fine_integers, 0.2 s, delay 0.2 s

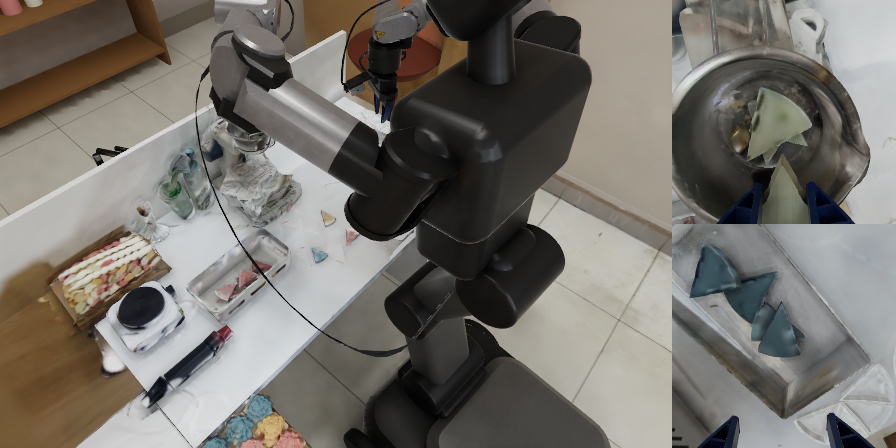R 430 -261 166, 0 0 -100, 89 -45 0, 42. L 527 110 326, 24 -6 -97, -11 -99 3, 21. Camera -276 610 1011, 45 -44 -77, -70 -72 0
43012,-26071,16623,-26742,-16405,-9,4219,52710,10992,32634,30697,-1647,3744,2068

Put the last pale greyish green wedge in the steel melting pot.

43033,-26070,16609,-26740,-16409,-23,4173,54134,11660,30543,30771,-1579,3771,1377
